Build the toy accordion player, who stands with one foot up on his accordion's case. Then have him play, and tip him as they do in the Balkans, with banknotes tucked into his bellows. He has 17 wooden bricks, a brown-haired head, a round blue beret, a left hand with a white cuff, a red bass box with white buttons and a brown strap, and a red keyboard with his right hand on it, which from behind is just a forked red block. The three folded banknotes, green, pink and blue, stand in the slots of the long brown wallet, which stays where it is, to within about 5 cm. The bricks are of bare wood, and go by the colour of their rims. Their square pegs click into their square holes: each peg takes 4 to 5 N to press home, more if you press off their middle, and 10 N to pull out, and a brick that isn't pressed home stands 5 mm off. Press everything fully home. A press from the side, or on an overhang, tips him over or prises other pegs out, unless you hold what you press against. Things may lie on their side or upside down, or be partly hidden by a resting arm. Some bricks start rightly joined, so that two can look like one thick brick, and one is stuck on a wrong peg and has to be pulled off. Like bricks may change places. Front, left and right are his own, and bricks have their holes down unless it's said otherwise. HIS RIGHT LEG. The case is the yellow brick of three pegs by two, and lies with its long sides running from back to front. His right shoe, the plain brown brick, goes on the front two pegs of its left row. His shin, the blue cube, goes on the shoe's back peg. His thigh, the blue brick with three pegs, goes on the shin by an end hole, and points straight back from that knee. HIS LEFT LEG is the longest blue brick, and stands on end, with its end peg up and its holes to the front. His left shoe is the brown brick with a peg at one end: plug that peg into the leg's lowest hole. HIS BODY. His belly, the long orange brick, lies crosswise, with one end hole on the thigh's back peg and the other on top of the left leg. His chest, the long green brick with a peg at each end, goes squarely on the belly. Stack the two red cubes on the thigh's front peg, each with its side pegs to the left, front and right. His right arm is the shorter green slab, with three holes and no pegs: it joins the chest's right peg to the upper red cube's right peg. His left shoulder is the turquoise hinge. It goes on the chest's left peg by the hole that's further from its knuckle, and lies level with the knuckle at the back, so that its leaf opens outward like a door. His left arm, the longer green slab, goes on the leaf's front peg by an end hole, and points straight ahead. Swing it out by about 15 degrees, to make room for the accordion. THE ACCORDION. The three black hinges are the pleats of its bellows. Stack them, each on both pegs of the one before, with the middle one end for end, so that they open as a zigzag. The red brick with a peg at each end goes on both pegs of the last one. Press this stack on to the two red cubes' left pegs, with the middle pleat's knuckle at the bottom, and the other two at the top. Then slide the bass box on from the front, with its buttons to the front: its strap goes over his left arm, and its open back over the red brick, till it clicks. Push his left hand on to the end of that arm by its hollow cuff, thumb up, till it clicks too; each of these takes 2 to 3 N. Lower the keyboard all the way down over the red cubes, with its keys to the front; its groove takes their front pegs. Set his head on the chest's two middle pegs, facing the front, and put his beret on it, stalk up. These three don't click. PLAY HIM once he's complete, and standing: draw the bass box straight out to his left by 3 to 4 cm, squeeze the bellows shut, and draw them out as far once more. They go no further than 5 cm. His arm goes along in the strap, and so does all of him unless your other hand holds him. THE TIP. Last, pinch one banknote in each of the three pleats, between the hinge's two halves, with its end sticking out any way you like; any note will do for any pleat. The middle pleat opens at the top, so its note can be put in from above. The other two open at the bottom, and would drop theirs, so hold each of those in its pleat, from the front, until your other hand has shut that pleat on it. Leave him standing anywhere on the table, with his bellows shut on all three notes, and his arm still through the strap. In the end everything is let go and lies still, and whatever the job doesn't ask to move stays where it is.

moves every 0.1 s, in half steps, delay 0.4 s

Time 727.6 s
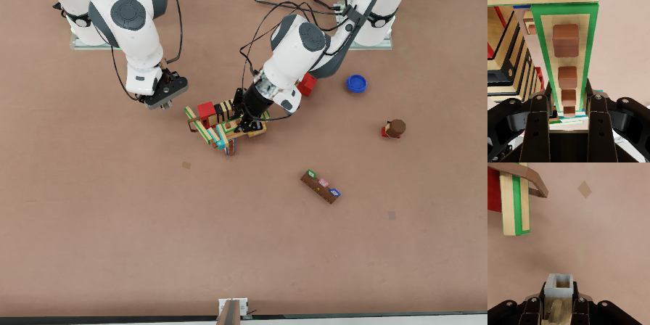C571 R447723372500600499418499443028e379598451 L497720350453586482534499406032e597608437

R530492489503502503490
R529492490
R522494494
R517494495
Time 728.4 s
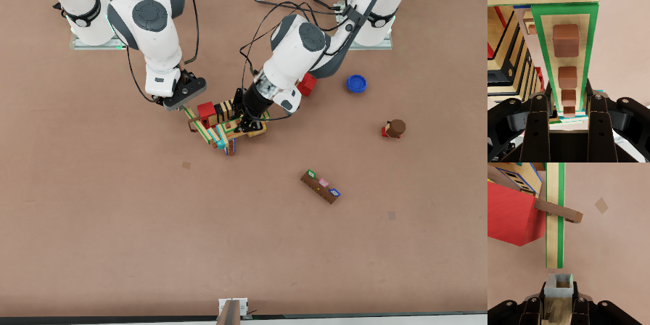C571 R457723370500600499419500441028e385600448 L497720350453586482534499406032e597608437

R507494496
R504494499
R501492501
R500492503
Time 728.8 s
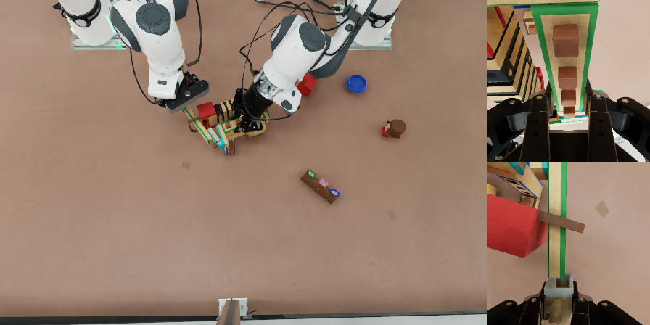C571 R459723369500600499419500442028e387601447 L497720350453586482534499406032e597608437

R500492503
R500492503
R500492503
R500492503
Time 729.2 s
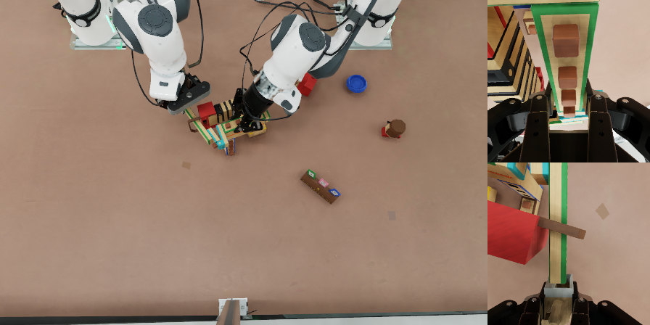C571 R460723368500600499418500442028e388601447 L497720350453586482534499406032e597608437

R501492501
R500496500
hold
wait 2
R501506499493500495490
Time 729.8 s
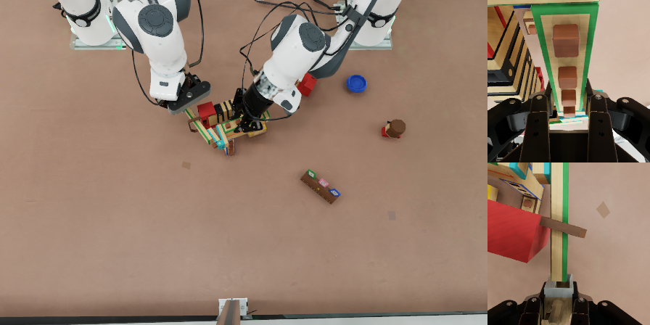C571 R460722369500600501418500442028e388601447 L497720350453586482534499406032e597608437

R504510496483500491490
R507516493475500485490
R501520499472500484490
R493516504472502484490
R488512505479502489490
R487510506485502492490
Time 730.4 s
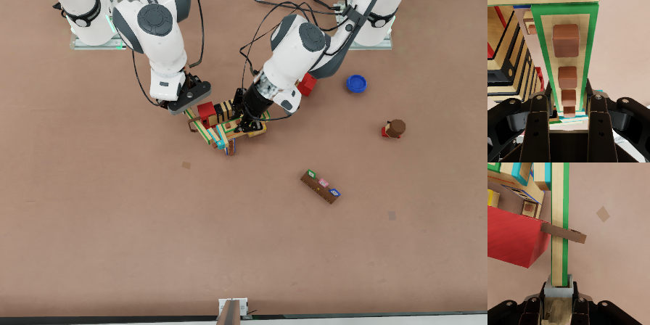C571 R462723367503600497419501442028e387601447 L497720350453586482534499406032e597608437

R487510506490502498490
R488510505492502500490
R488510505493502501490
R488510505493502501490
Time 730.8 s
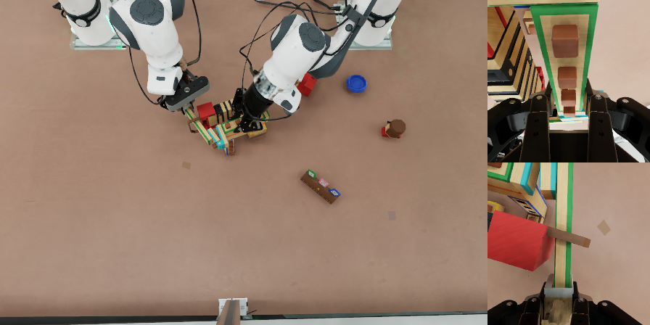C571 R462724366510599488419501442028e385600449 L497720350453586482534499406032e597608437

R488510505493502501490
R488510505493502501490
R488510505493502501490
R488510505493502501490
R488510505493502501490
R488510505493502501490
R488510505493502501490
R488510505493502501490
R488510505493502501490
R488510505493502501490
R488510505493502501490
R488510505493502501490
R496506498492502500490
R505504490492504500490
R506504486492504500490
R509504483492504500490
R509504481492502500490
R512504478492502500490
R514504474492502500490
R516506472492502500490
R519502467490502498490 L494502511501502499490
R523500460489504497490 L486502523501506499490
R528496453487504495490 L477504534504508499490
R534494445485504495490 L471504545504510499490
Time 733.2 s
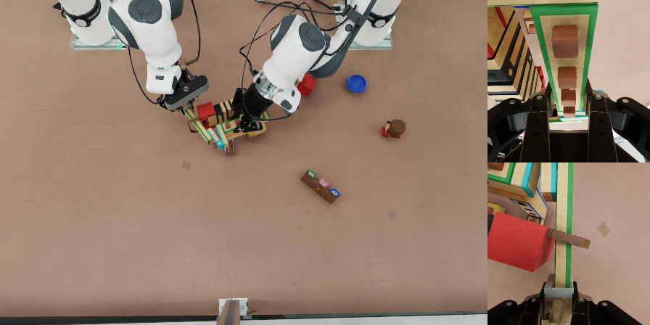C571 R463724366511599488419501442028e385600449 L497720350453586482534499406032e596608437

R534494445485502495490 L471504545504510499490
R531498453486502494490 L471504542504510499490
R529496455487502495490 L471504542504510499490
R525498462487502495490 L476504536503508500490
R521500467489502497490 L480502529503506500490
R520502471489502497490 L485502525
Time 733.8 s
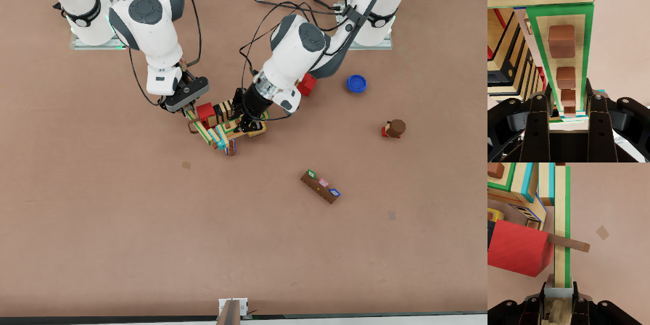C571 R463723364511599487419501442028e386600449 L497720350453586482534499406033e596608437

R518502473490502498490 L485502522
R515504475490502498490 L488502516501504499490
R514506479493502498490 L492502512
R511508482493502498490 L495502507500502500490
R511508485493502498490 L498502504
R511508485493502498490 L498500504
R511508485493502498490 L498500504
R511508485493502498490 L498500504
R511508485493502498490 L498500504
R511508485493502498490 L498500504
R511508485493502498490 L498500504
R511508485493502498490 L498500504
R511508485493502498490 L498500504
R511508485493502498490 L498500504
R511508485493502498490 L498502504
R511508485493502498490 L498500504
R511508485493502498490 L498500504
R511508485493502498490 L498500504
R511508485493502498490 L498500504
R511508485493502498490 L498500504
R511508485493502498490 L498502504
R508508488493500498490 L498500504
R505508490493498498490 L498500504
R505508487493498498490 L498500504
R508508485493498498490 L498500504
R509508483493498498490 L498500504
R509508481493498498490 L498500504
R514504474492498497490 L489502515
R520500466490498495490 L483502526503506500490
R526498457487498495490 L474504537504508499490
R531494451486498494490 L468504548504510499490
R537490442485498492490 L460506558506512500490
R541488435483498491490 L453506570507514499490
R541488435483500491490 L453506570507514499490
R541488435483500491490 L454506569507514499490
R537492445485500492490 L462504556506512500490
R532494452486500494490 L469504547504510499490
R528496456487500495490 L474504540504508499490
R528498459489500494490 L476504536504506499490
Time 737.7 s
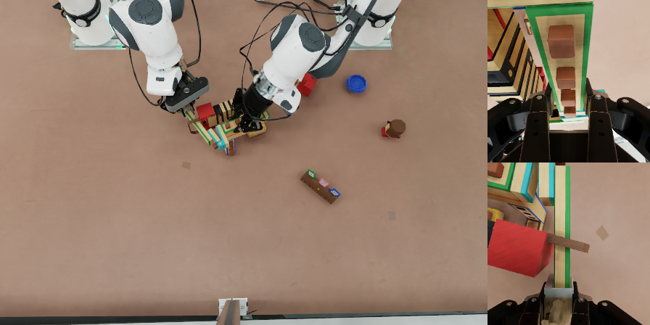C571 R463723364511599487419501442028e386600449 L497720350453586482534499406032e596608437

R523498463490500495490 L479502530503506500490
R521500467490500495490 L483502526
R518502470492500497490 L486502521503504500490
R517504474492500497490 L489502515501502499490
R515504478493500498490 L494502511
R514506479493500498490 L495502507
R514506479493500498490 L495502507
R514506479493500498490 L495502507
R514506479493500498490 L495502507
R514506479493500498490 L495502507
R514506479493500498490 L495502507
R514506479493500498490 L495502507
R514506479493500498490 L495502507
R514506479493500498490 L495502507
R508504488 L495502507
R502504496496500498490 L494502508
R496504504 L495502507
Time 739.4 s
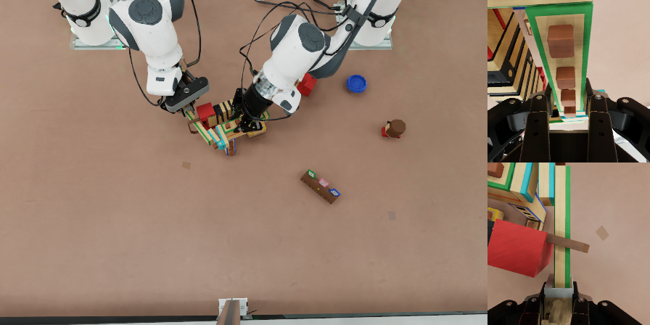C571 R463723364511599487419501442028e386600449 L497720350453587483533499406032e596608437

R491502511497500500490 L495502507
R491502514 L495502507
R486504518 L495502507
R482506522 L495502507
R480506523 L495502507
R482512519 L497502506
R482516516493500498490 L497502506
R482518516493498498490 L497502506
R484516515493498498490 L497502506
R485516513 L498502504
R487514512
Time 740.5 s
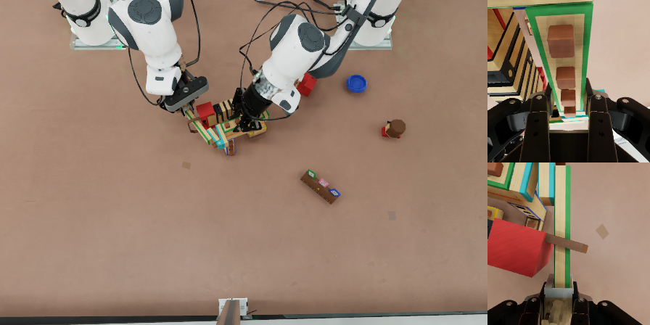C571 R463724365511599487419501442028e385600449 L497720351453587483532499405032e596608437

R488514511
R488514511
R488514511
R488514511
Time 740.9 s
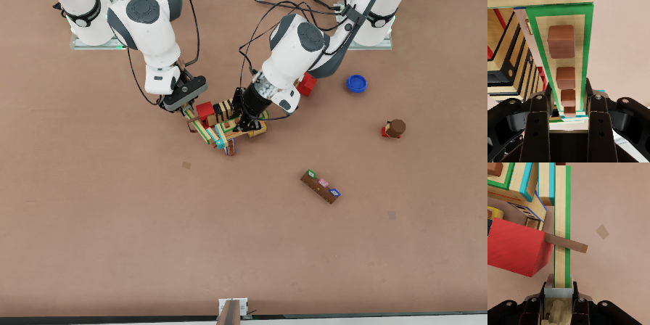C571 R463724365512598486419502442028e385599449 L497719351453587483532499405032e596608437

R488514511
R488514511
R488514511
R488514511
R488514511
R496510501
R505506490493498498490
R506506486493498498490
R509506483493498498490
R509506483493498498490
R511506482493498498490
R516504472492498497490 L491502514
R520500466490498495490 L485504525504502502490
R526496457487498495490 L477504537506504500490
R531492451486500494490 L469506547506506500490
R537488442485500492490 L463506558507508502490
R541486435483500491490 L455508570508510500490
R541486435483500491490 L455508570508510500490
R541486435483500491490 L455508570508510500490
R535490444485500492490 L465506556507508502490
R532492452486500494490 L471506545506506500490
R526496457489500494490 L475504538506504500490
R526496460489500494490 L477504537504504502490
R523498463489500494490 L482504530
R520500468490500495490 L485504525504502502490
R517502471490500495490 L488504519
R515504475492500497490 L492502515503500500490
R514504479492500497490 L494502511
R512506481493500498490 L495502507501498501490
R512506481493500498490 L495502507
R512506481493500498490 L495502507
R512506481493500498490 L495502507
R512506481493500498490 L495502507
R512506481493500498490 L495502507
R512506481493500498490 L495502507
R512506481493500498490 L495502507
R512506481493500498490 L495502507
R508506485493498498490 L495502507
R505508490 L495502507
R505506487 L495502507
R508506485 L495502507
R509506483 L495502507
R511506482 L495502507
R515504475493498498490 L491502517503500500490
R520500468492498497490 L483504526503502500490
R525498462490498495490 L478504536504504502490
R529494455489498494490 L471506545506506500490
R534492448486498494490 L465506553507508502490
R538488441485500492490 L459506565508510500490
R543486434483500491490 L453508573508512500490
R546482429482500489490 L446508584510514502490
R552480423481500488490 L440508592511516501490
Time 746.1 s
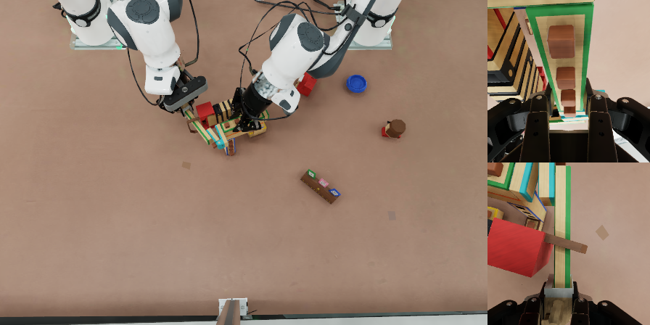C571 R462724365512598486419501441028e385600449 L497719351453587483532499405032e596608437

R557476416478500488490 L433510601511518501490
R557476416478500488490 L433510601511518501490
R557476416478500488490 L433510601511518501490
R547482430482500489490 L446508584510514502490
R540486440485500492490 L455506570508512500490
R535490449488500492490 L463506558507508502490
R534492451488500492490 L465506553507508502490
R530494456489500494490 L471504545506506500490
R527496462490500495490 L475504538506506500490
R523498466490500495490 L479504533504504502490
R521500470492500497490 L483504529
R518502473492500497490 L486504523503502500490
R517504477494500497490 L488502519
R514506479494500497490 L491502514501500501490
R514506482 L494502511
